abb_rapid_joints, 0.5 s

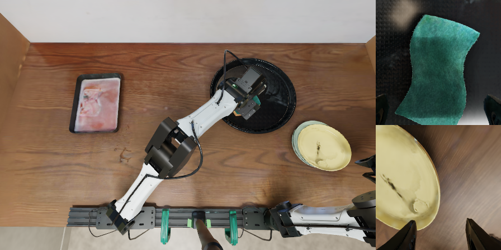R joints -67 102 81 -72 -13 -7, 157 -524 126, 20 12 -97, -85 -48 -23, 43. L joints -46 142 124 -44 3 4, 418 -175 65, 31 -36 -88, -76 -65 0, 82. Camera 63 35 789, 34 1 -94, 1 -100 0
T_ROB_R: MoveAbsJ [-66.6,102.0,81.3,-72.0,-13.4,-7.4], vmax, fine, tool0;
T_ROB_R: g_MoveTo 42.6;
T_ROB_L: MoveAbsJ [-45.9,141.7,123.6,-43.6,2.5,4.0], vmax, fine, tool0;
T_ROB_L: g_MoveTo 82.1;

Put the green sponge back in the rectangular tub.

T_ROB_R: g_MoveTo 43.8;
T_ROB_L: MoveAbsJ [-46.0,153.7,136.0,-43.7,3.7,6.1], vmax, fine, tool0;
T_ROB_L: g_MoveTo 83.0;
